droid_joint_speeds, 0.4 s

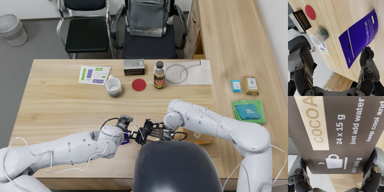R joints 9 -70 -25 -79 13 -21 66, 381 -48 114, -24 16 -96, 94 -22 -27, 111. L joints -13 -36 16 -127 49 -22 -60, 416 145 233, 52 -14 -84, -79 29 -54, 88. Camera 67 32 1214, 46 2 -89, 1 -100 -2

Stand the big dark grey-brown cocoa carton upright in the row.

[-0.15, -0.02, 0.16, 0.74, 0.58, -0.43, 0.30, 0.42, 0.50, -0.34, 0.17, -0.18, 1.10, 0.62, -0.31, 0.00]
